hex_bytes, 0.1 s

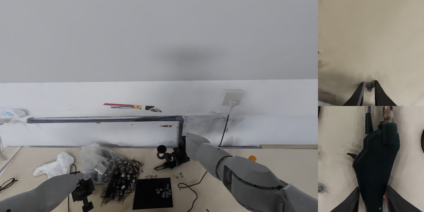R 105 908 504, -24 97 -5, -35 -4 94, 34. L -389 911 325, -6 99 11, -84 1 -54, 14. Base. Camera 926, 0 66 75, 100 1 0

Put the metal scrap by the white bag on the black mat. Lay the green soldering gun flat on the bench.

8188038018008077F6AEC800800800800800800ED2800800800
